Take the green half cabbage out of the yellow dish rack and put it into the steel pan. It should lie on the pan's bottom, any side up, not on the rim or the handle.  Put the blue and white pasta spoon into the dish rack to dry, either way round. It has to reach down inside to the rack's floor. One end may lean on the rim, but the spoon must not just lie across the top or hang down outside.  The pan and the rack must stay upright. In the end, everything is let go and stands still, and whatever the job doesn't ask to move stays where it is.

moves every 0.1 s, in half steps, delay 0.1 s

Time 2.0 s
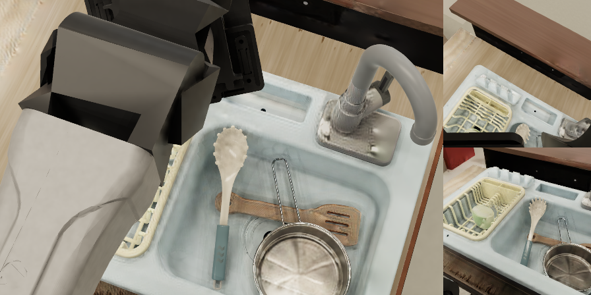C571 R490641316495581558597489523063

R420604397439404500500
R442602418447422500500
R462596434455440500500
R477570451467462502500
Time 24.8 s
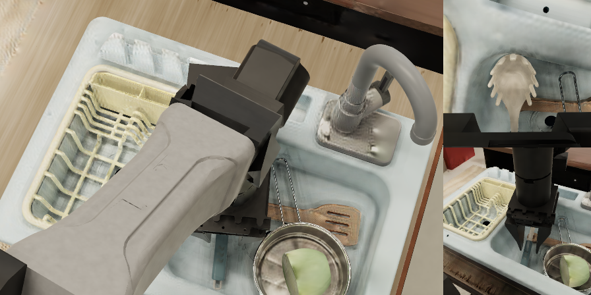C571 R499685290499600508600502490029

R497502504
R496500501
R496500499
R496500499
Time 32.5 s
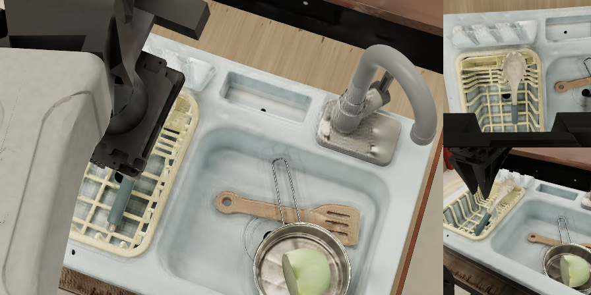C571 R475662302506599516592501460028

R498486500
R498494500
hold
hold
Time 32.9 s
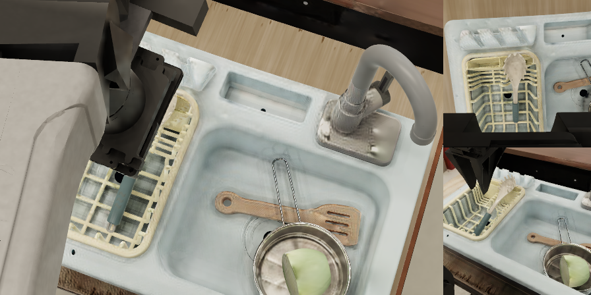C571 R475660302506598519592503460028

hold
hold
hold
hold
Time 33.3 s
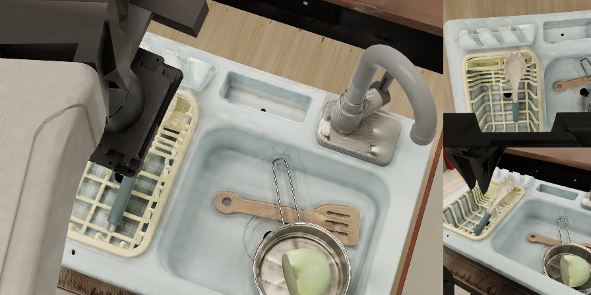C571 R474660302506598519591502459028

hold
hold
hold
hold
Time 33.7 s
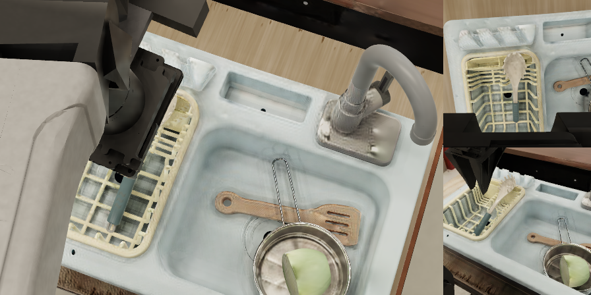C571 R474660302506598519591502459028

hold
hold
hold
hold
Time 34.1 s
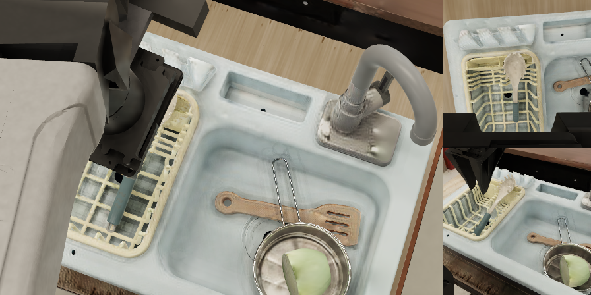C571 R474660302506598519591502459028

done
